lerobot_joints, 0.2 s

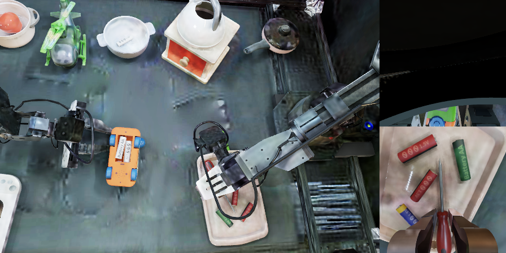R joints 28 7 36 1 47 94, -157 -197 24, -1 -1 -100, -41 91 0, 15. L joints -7 25 58 -7 -59 11, -36 59 14, -4 -91 -41, 98 -12 16, 22. Camera -253 3 713, 33 -18 -92, -7 -98 17
{"right_j1.pos": 28.1, "right_j2.pos": 6.6, "right_j3.pos": 35.6, "right_j4.pos": 0.6, "right_j5.pos": 47.2, "right_j6.pos": 94.4, "right_grip.pos": 24, "left_j1.pos": -7.1, "left_j2.pos": 25.2, "left_j3.pos": 58.0, "left_j4.pos": -6.5, "left_j5.pos": -59.1, "left_j6.pos": 11.5, "left_grip.pos": 36}

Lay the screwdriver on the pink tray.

{"right_j1.pos": 28.0, "right_j2.pos": 7.4, "right_j3.pos": 35.6, "right_j4.pos": 0.4, "right_j5.pos": 46.0, "right_j6.pos": 94.7, "right_grip.pos": 0, "left_j1.pos": -7.1, "left_j2.pos": 25.2, "left_j3.pos": 58.0, "left_j4.pos": -6.5, "left_j5.pos": -59.1, "left_j6.pos": 11.5, "left_grip.pos": 0}
